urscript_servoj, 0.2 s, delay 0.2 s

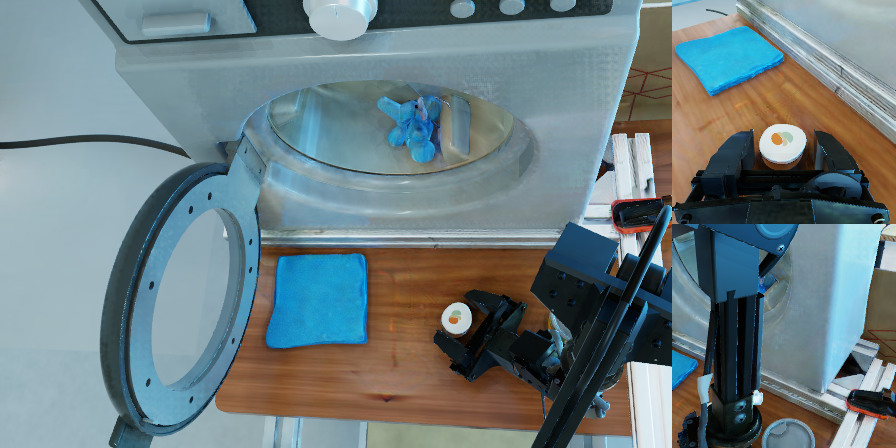R joints -25 33 65 -76 -61 170, 204 48 24, 48 72 -50, 83 -55 0, 47. Camera 3 0 826, 35 23 -91, 10 -97 -21
servoj([-0.4397, 0.5831, 1.1404, -1.3282, -1.0631, 2.9746])
rq_move(17)

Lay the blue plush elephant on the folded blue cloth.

servoj([-0.1692, 0.2858, 1.2444, -1.0292, -1.0109, 2.9957])
rq_move(14)
